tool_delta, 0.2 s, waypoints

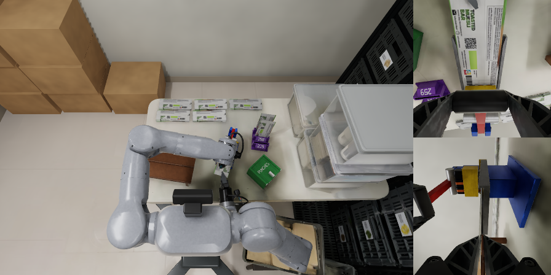R 89 1133 400, -12 1 99, -1 100 -1, 2. L 107 1029 484, 13 90 41, -95 0 30, 56. Camera 1212, 0 88 48, 100 -1 0

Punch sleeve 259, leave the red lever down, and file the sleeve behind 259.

R499501499500500500498 L485500482500501500459
